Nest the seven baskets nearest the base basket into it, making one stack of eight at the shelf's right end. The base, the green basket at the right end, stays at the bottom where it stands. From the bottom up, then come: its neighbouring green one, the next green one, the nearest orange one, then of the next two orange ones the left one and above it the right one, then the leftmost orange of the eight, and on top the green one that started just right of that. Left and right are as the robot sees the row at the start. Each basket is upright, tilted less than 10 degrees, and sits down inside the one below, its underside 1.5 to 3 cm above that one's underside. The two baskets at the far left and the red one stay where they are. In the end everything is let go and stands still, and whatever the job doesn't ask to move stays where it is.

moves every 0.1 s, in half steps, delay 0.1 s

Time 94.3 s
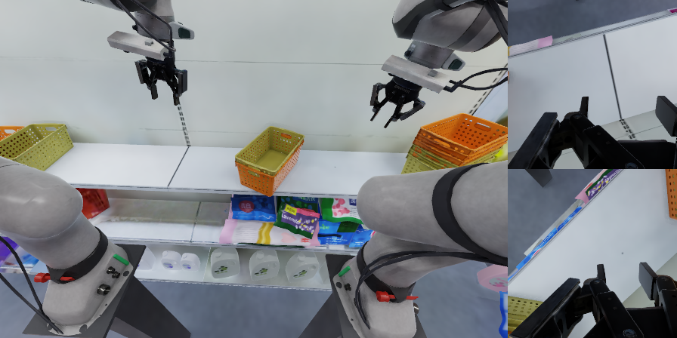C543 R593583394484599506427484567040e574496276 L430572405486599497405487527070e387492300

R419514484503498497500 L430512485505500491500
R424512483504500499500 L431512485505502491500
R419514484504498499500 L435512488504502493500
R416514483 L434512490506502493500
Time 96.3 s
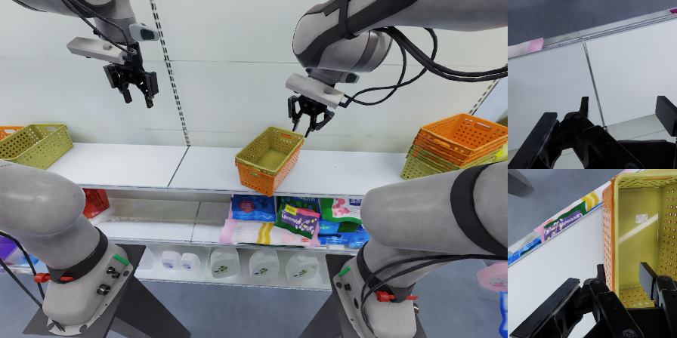C543 R535592394483598505416483552040e575495278 L412573403491600499404491526070e383495289

R446512500498502499500 L505500504
R454510500 L505500504
R468508497 L505500504
R474508497 L503500503
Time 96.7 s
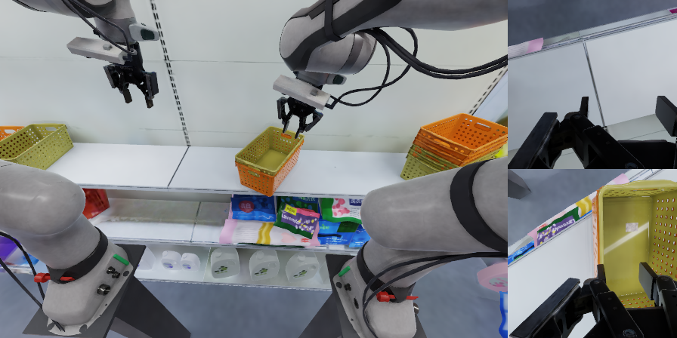C543 R528593394483598504415483551040e574494282 L413573403491600499404491526070e383495289

R476506497 L503500505
R474506497500504500500 L503500505
R472506496 L503500503
R470508496
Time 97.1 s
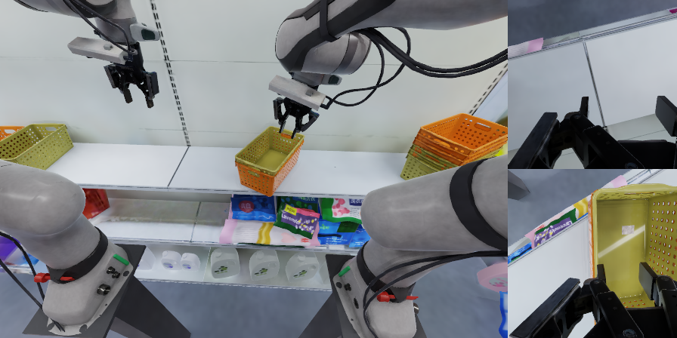C543 R525593394483598504415483550040e574494283 L413574403490600499404491526070e383495289

R474508495
R481508495
R487506494
R491504495
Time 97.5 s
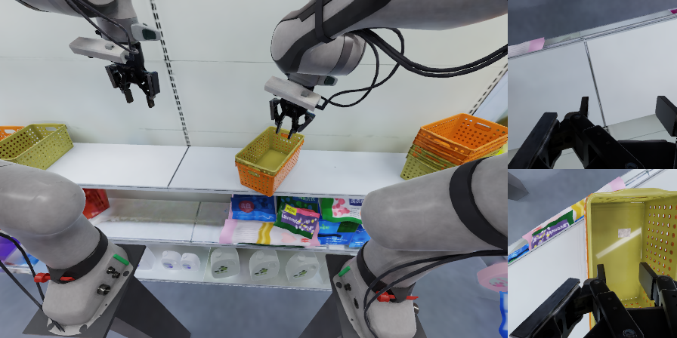C543 R523594394483598504415483550040e574493284 L413574403491600499404492526070e384495290

R491504495
R493504496
R493504496
R497504497
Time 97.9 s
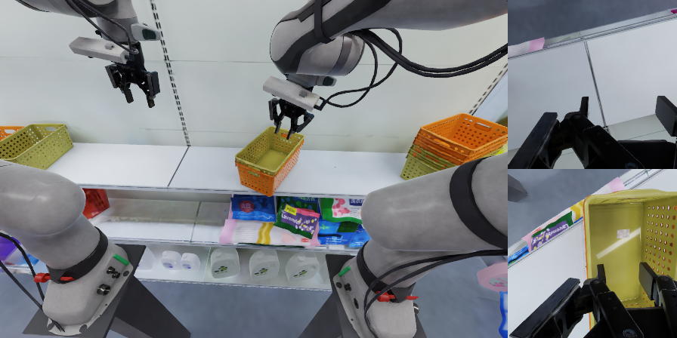C543 R522594394483598504416483551040e574493284 L413574403491600499404492526070e384495290

hold
R504502499
R506502500
R506502500
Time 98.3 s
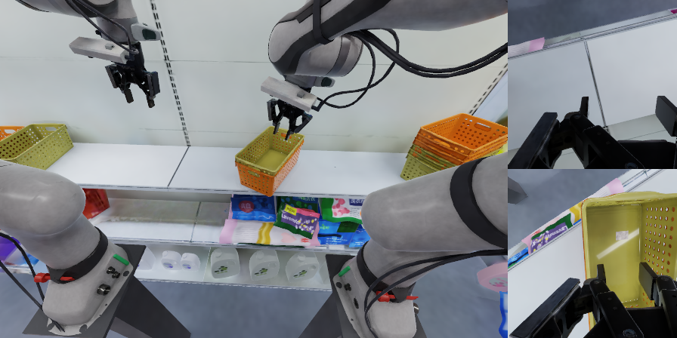C543 R521594394483598504416483552040e574493285 L413574403491600499404492526070e384495290

R506502500
R506502500
R506502500
R506500500
R506500500
R506498500
R504498501
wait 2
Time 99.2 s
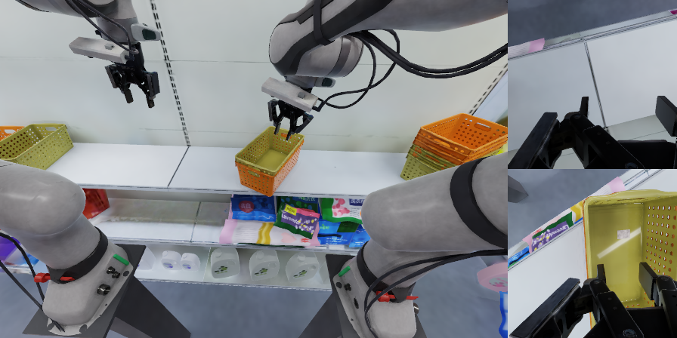C543 R522594394483598504416484552040e574493285 L413574403491600498404492526070e384495290

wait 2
R512510508
R526520518
R541534526
R547546532500496500500
R548554536498494499500
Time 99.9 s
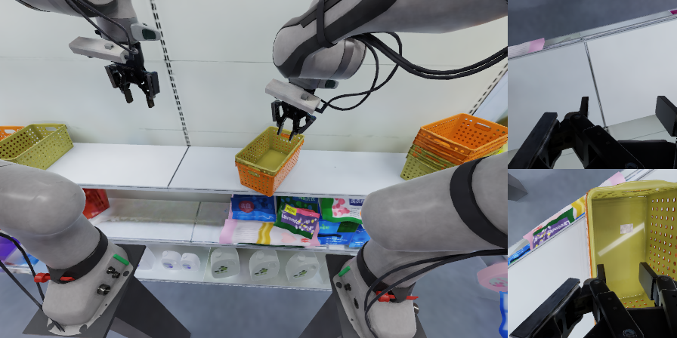C543 R525596396483598505417483553040e574493286 L413574403491600499404492526070e384495290

R548560538498494499500
R541566538498494499500
R537570537498494499500
R525576530498494499500
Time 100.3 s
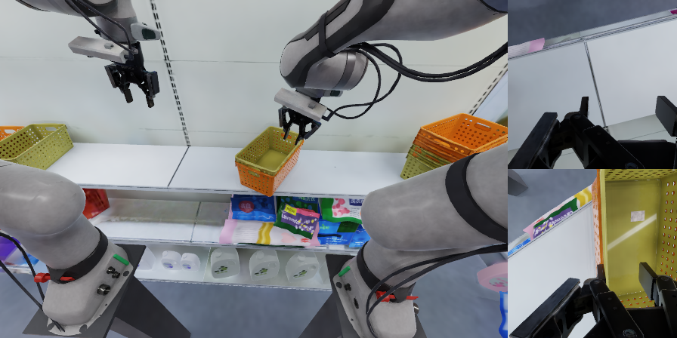C543 R531604400483598505417483553040e574492292 L413573403491600499404492526070e384495290

R516578523
R505580518
R501580513
R495576511
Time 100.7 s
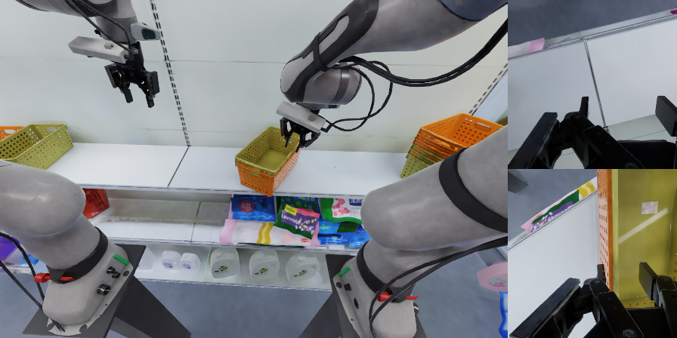C543 R533615403484599505416484552040e573491302 L413573403491600499404492526070e384495290

R490572507
R488556505
R489540503
R491524502
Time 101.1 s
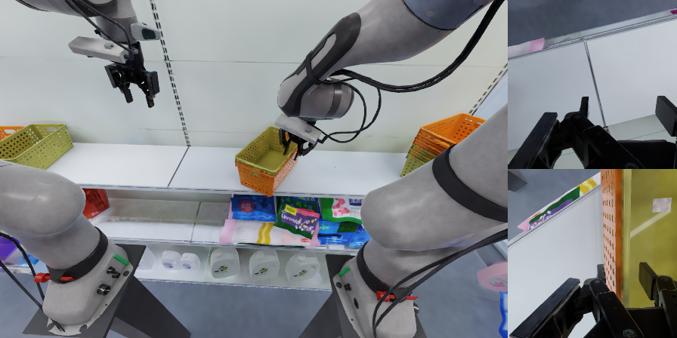C543 R533625404485599504416485552040e571491310 L413573403491600499404492526070e384495290

R491512502
R491508502
R491506502
R493506502501496502461
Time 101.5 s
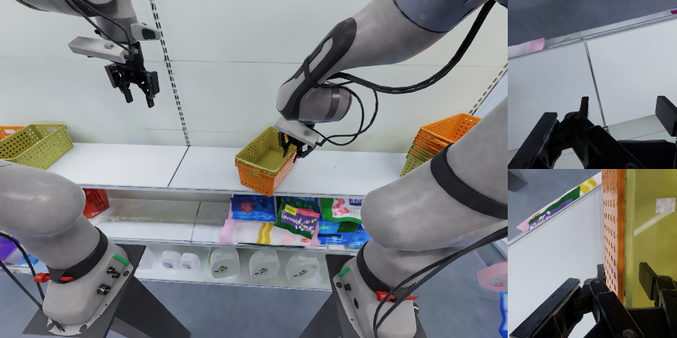C543 R533626404485599504416485552040e571491312 L413573403491600499404492526070e384495290

R494506500501496502461
R494506500499496502461
R494508498499496502477
R494508498499496502493
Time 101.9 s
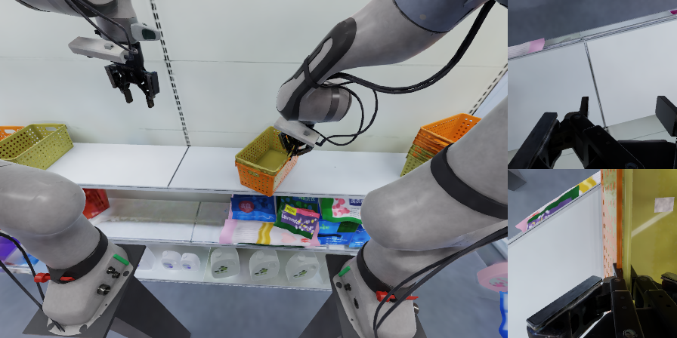C543 R533626404485599505416484552007e571491312 L413574403491600499404492526070e384495290

R494508498499496502495
R495508496497498503495
R497508497498498501495
R501506498
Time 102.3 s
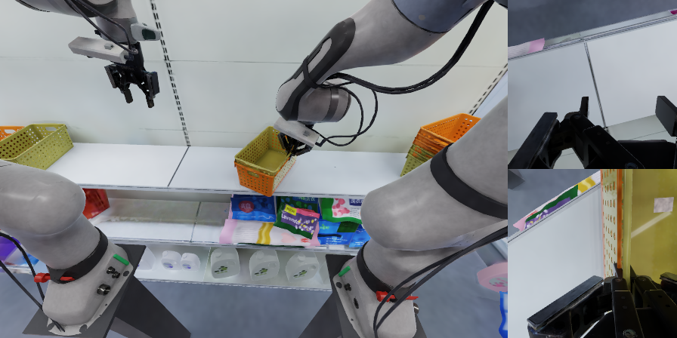C543 R532626404484599505415484551006e571491312 L413574403491600499404492526070e384495290

R501506498
R501506498
R501506498
R498484493
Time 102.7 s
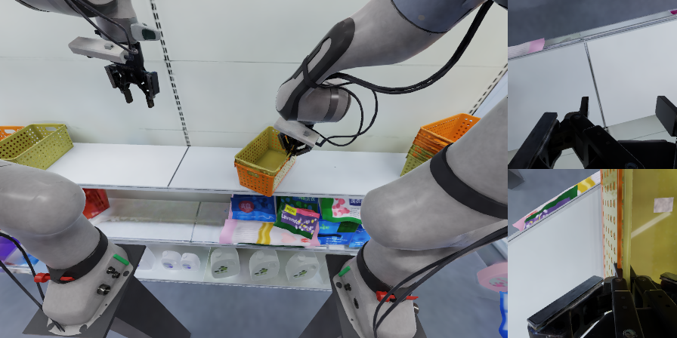C543 R532626404484599505415483550006e571491312 L413574403491600499404492526070e384495290

R497464489
R517434484498502501495
R537406479
R576380480500508500495
R606358486504512501495
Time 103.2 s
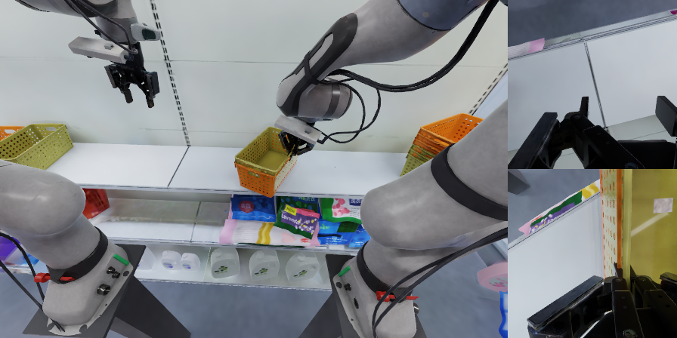C543 R533624402484599501415485550006e571491309 L413574403491600499404492526070e384495290

R590378492508510500495
R600380491509512498495
R610386485509512496495
R630386482507514496495
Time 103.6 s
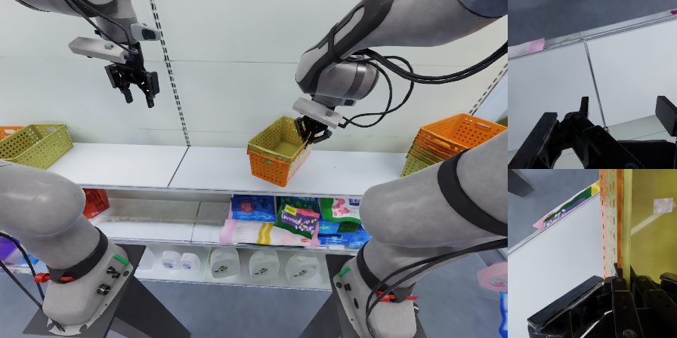C543 R545611402482598502418484555006e573491296 L413574403491600499404492526070e384495290

R604404483507512496495
R609400483507514496495
R613394482507514496495
R628384482505516495495
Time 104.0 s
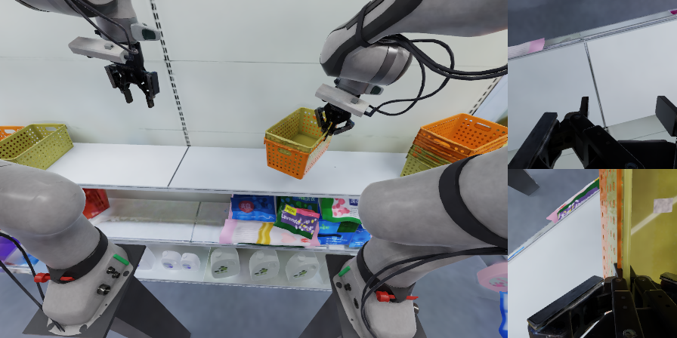C543 R560601401483598503421484559006e574493287 L413574403491600499404492526070e384495290

R602398485505514495495
R606394484505516495495
R611392481506516493495
R628382480506518493495
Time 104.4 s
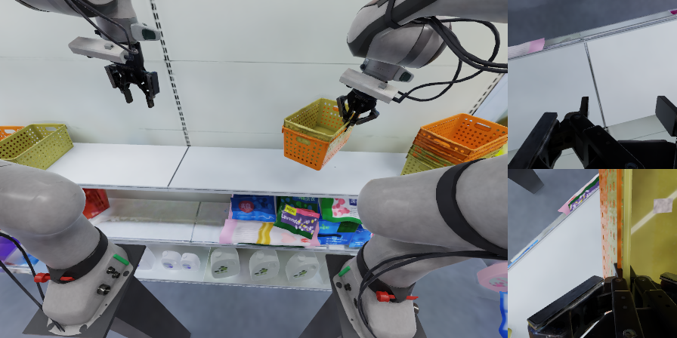C543 R575591400483598504425484564006e574494282 L413574403491600499404492526070e384495290

R603400481505516495495
R605396480505516495495
R612392477504518495495
R627382475504520493495
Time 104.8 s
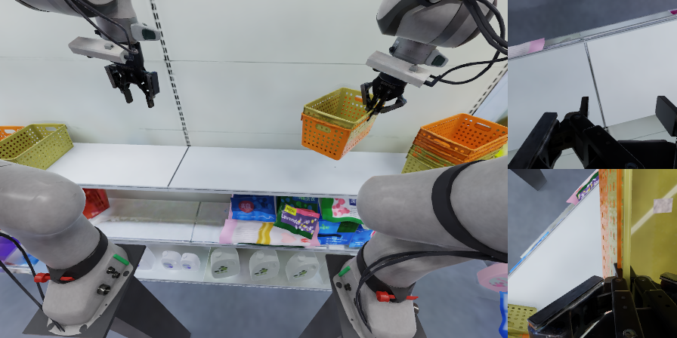C543 R589581399484599506430484569006e573495280 L413574403491600499404492526070e384495290

R602400477504516495495
R604402477504516495495
R605402475502516494495
R608406476502518494495
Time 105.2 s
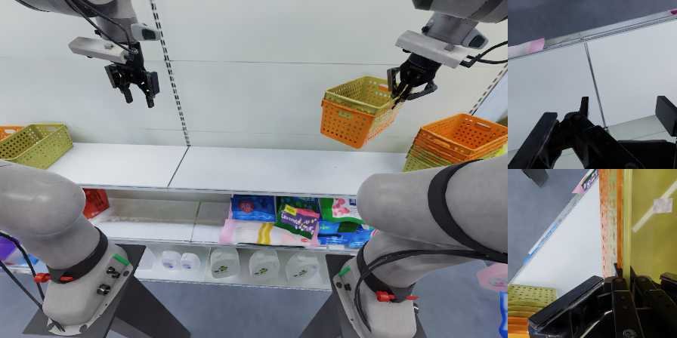C543 R603570398485599508435484574006e573495279 L413574403491600499404492526070e384495290

R608408478500516494495
R602422483500516494495
R598432484497514495495
R597444486497514495495
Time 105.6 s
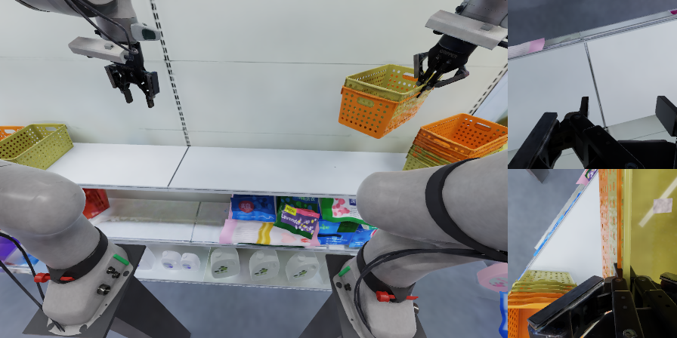C543 R615561396486598510440483578006e574494281 L413574403491600499404492526070e384495290

R600450484497514495495
R602456483497514495495
R601460480497514495495
R608466478497514495495
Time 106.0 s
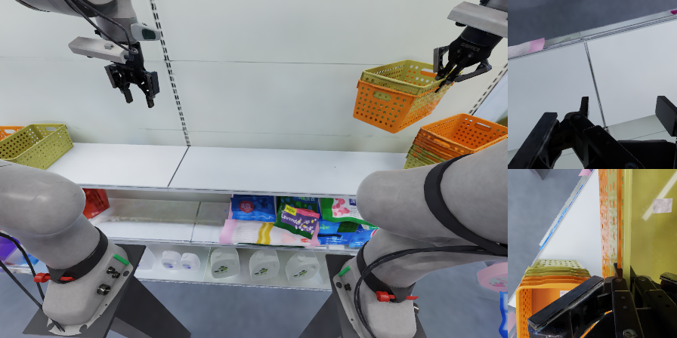C543 R627558396486598511443483581006e576493285 L413574403491600499404492526070e384495290

R615472476497514495495
R619476475498514493495
R596476477498512493495
R597480479498512493495
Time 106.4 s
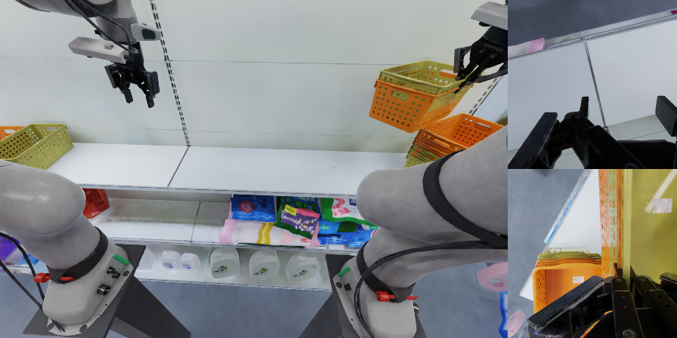C543 R640558395487598511447483583006e578492290 L413574403491600499404492526070e384495290

R600484482498512493495
R611488481500512494495
R596484483500510492495
R596486485500510494495
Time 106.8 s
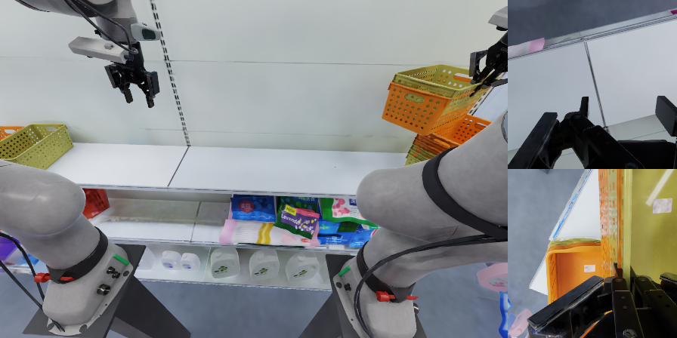C543 R651561394487599511450484585006e581491296 L413574403491600499404492526070e384495290

R587482487500510494495
R582480488502510494495
R576478488502510494495
R568476488504510495495
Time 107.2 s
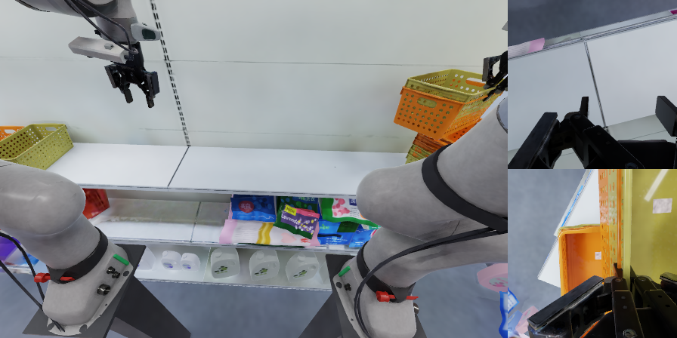C543 R661563394488599510452486586006e585491301 L413574403491600499404492526070e384495290

R557474489504508495495
R544470491505508497495
R538470492505508497495
R533468493505508497495
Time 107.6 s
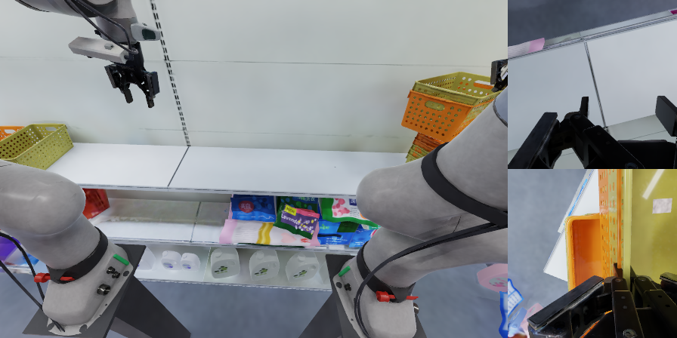C543 R667565393490599509453487587006e587491305 L413574403491600499404492526070e384495290

R536468491505506497495
R536468491505506497495
R538470492505506497495
R534468491505508497495
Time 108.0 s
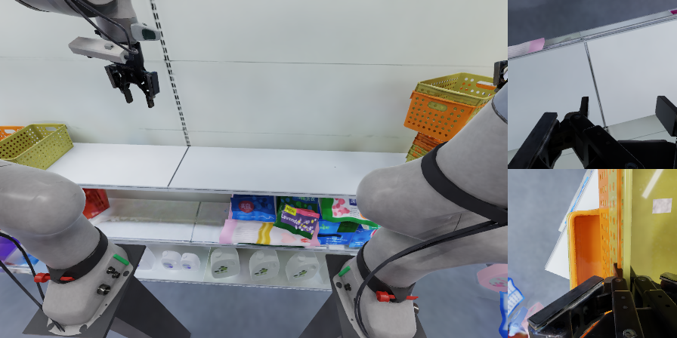C543 R669565393490599509453487587006e588491306 L413574403491600499404492526070e384495290

R529468492505508497495
R523466492507506498495
R519464493507506498495
R517464490507506498495
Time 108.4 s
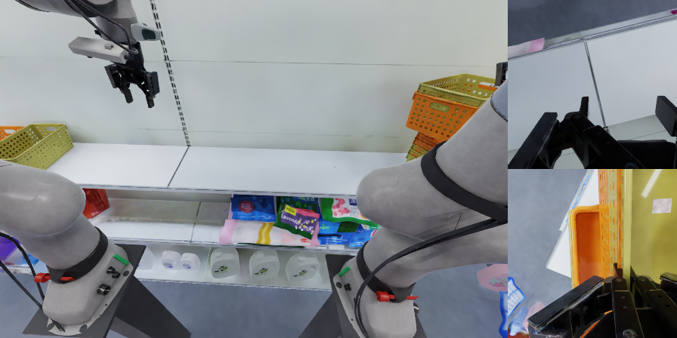C543 R671566393490599509453488587006e588492308 L413574403491600499404492526070e384495290

R517464490505506497495
R515468492504506499495
R504476493
R495486495
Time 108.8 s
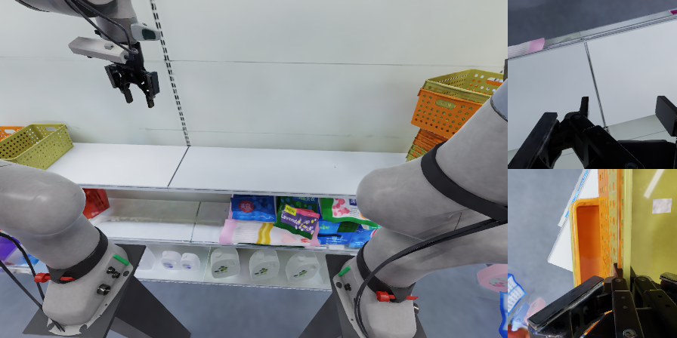C543 R674563393492599511455486588006e589492307 L413574403491600499404492526070e384495290

R489494495
R487498496
R488500497
R490500499
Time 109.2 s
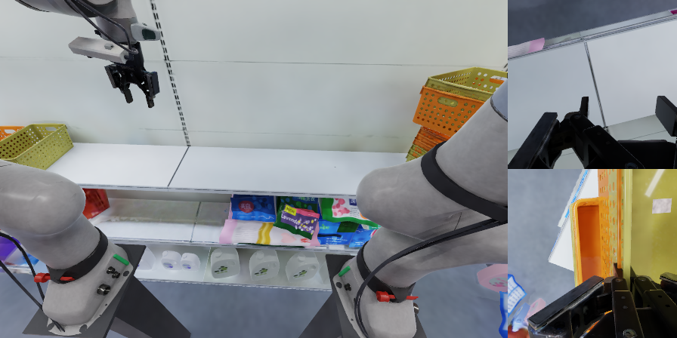C543 R674562392491599511455486588006e589492307 L413574403491600499404492526070e384495290

R492500500
R494500500
R496502499
R499502498
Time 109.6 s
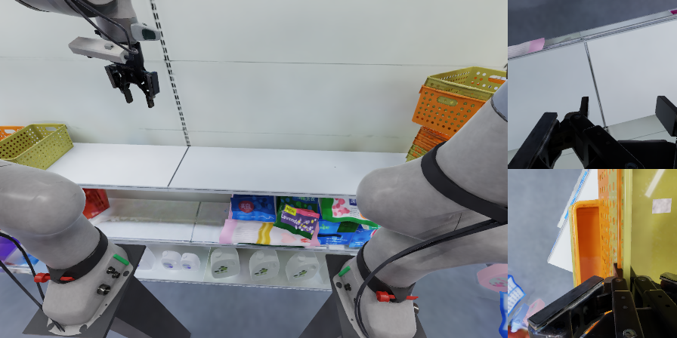C543 R673561392491599511455486588006e588491307 L413574403491600499404492526070e384495290

R499504498
R499504498
hold
hold
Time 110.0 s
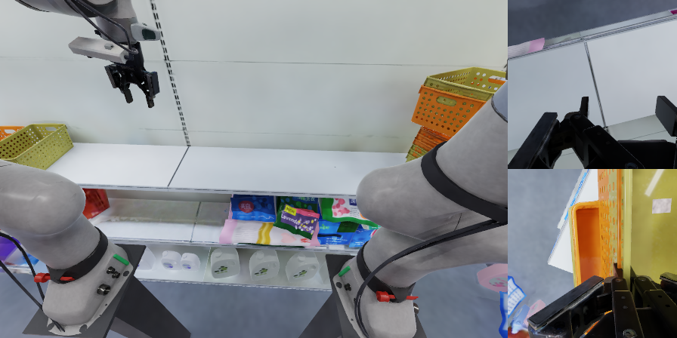C543 R673561392490599511455486588006e588491307 L413574403491600499404492526070e384495290

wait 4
R524500503
R545500504
R568502509
R587504516502498501495
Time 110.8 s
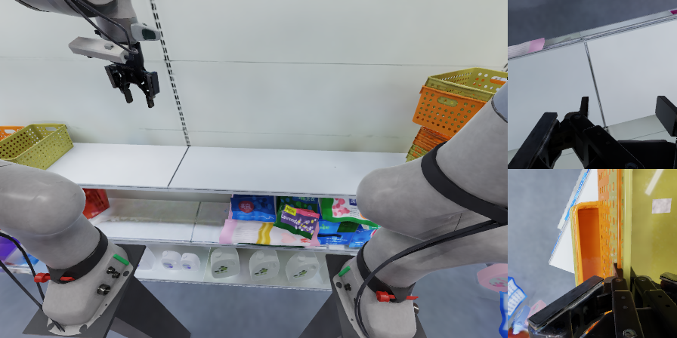C543 R674561391490599512457485589006e589492307 L413574403491600499404492526070e384495290

R597514523
R605524525
R595544522498496501495
R582560519497496503495
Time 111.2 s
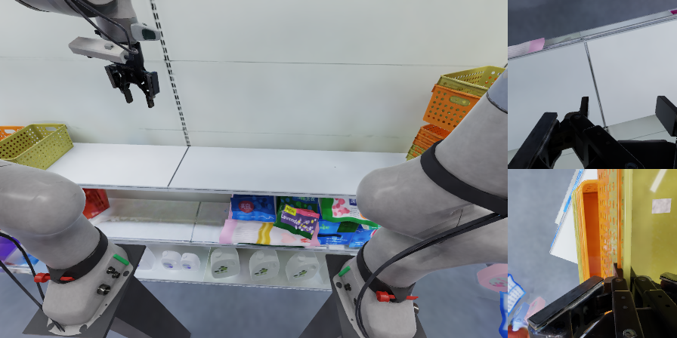C543 R684562392490598514458483589006e592493313 L413574403491600499404492526070e384495290

R561576513498494501495
R545582510498494499495
R531586507498494499495
R520588502
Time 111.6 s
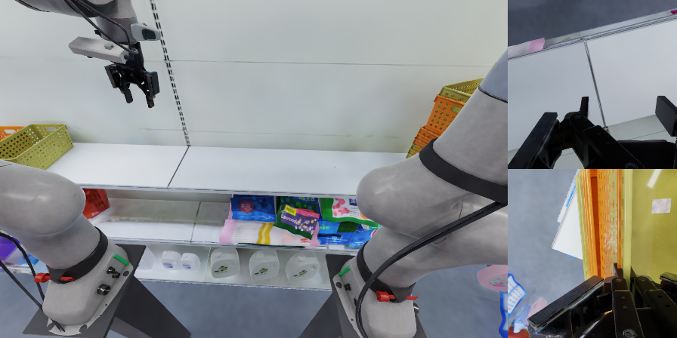C543 R690570393490599513458484589006e596494320 L413574403491600499404492526070e384495290

R517590499
R515592498502494501495
R515584498502494501495
R515576498
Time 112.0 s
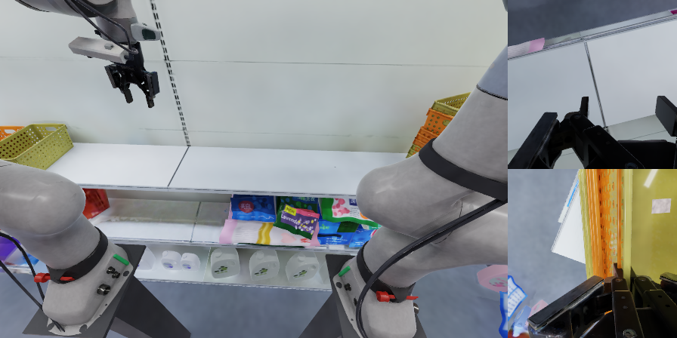C543 R691583393490599512458485590006e597495322 L413574403491600499404492526070e384495290

R515556498
R517542499
R516526500502494501529
R518518501502494501529
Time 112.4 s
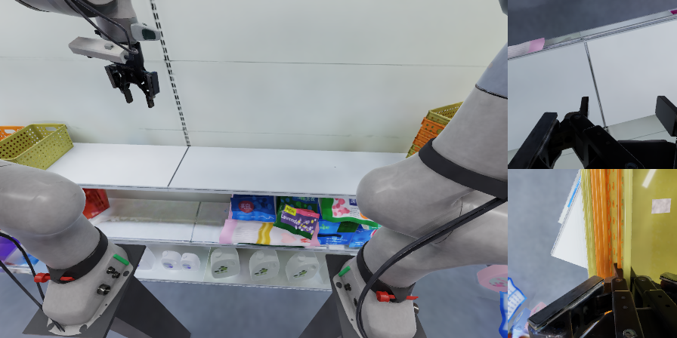C543 R691590393490599512458485590006e598496323 L413574403491600499404492526070e384495290

R516516500502494501529
R516516500502494501517
R517516499
R517516499
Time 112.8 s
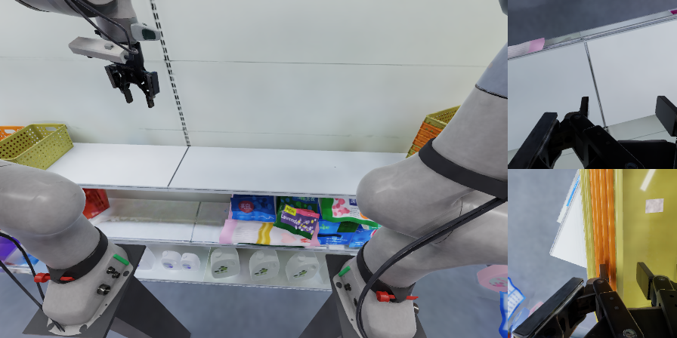C543 R691590393490599513458484589035e598496323 L413574403491600499404492526070e384495290

R515516498
R512516501
R509512505
R506506508
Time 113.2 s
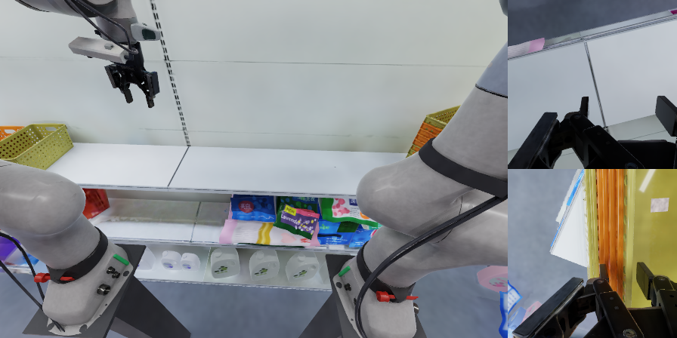C543 R692591392489598514456483588035e599496324 L413574403491600499404492526070e384495290

R505500505
R501496502
R501476498
R500456494
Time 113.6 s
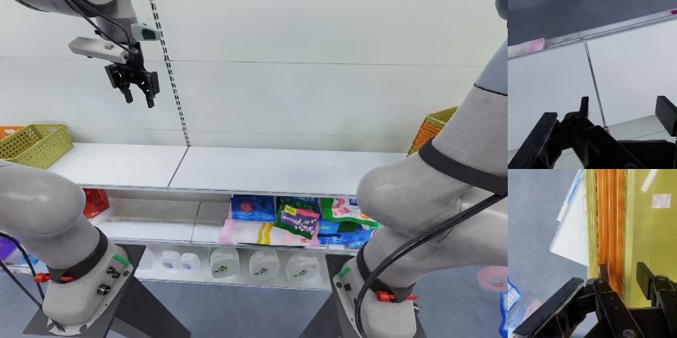C543 R693592393490599513455484588035e600497326 L413574403491600499404492526070e384495290

R499424489
R494398484
R472380480497502503517
R451372474498502501517
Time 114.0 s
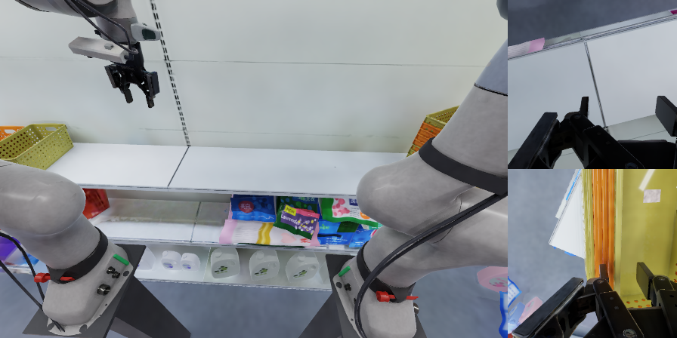C543 R695583394490598514455483587035e599496325 L413574403491600499404492526070e384495290

R425378471496504501536
R402388471496504501523
R395406473494504500518
R397422473494504500506
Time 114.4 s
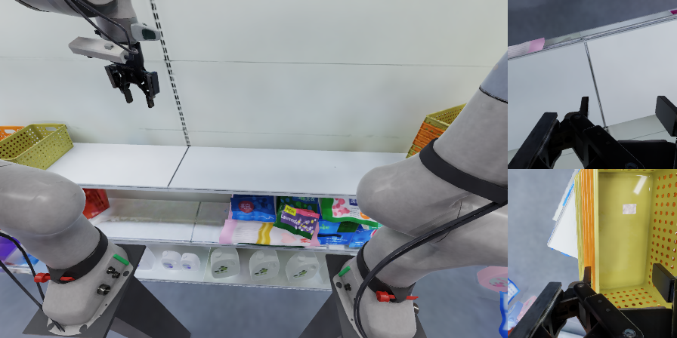C543 R688566394489598515454482587067e596494318 L413574403491600499404492526070e384495290

R412448471494504500500
R425466471494506500500
R446486470494506500500
R462498471494506498500
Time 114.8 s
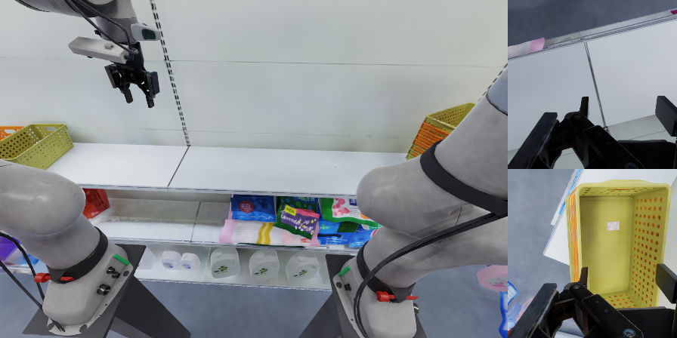C543 R678556394488598515454481587070e591492311 L413574403491600499404492526070e384495290

R473504472494504498500
R476506473494504498500
R478504475494504498500
R480504476494504498500
